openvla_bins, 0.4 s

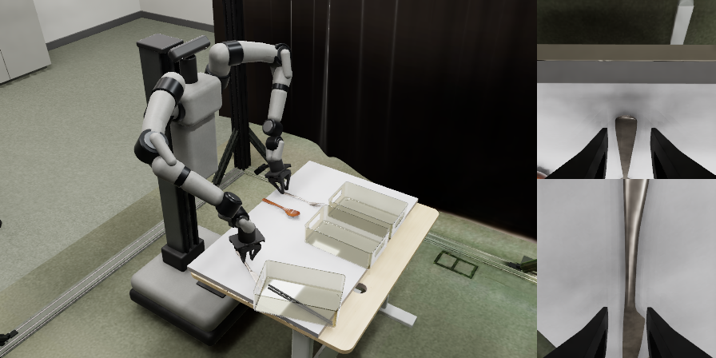R -70 261 1731, -1 82 57, 89 -25 38, 26. L 61 42 2103, 28 89 37, 56 -46 68, 28. Camera 1239, 0 -83 -56

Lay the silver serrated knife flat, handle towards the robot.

131 141 138 127 130 128 78 126 109 114 138 124 139 83
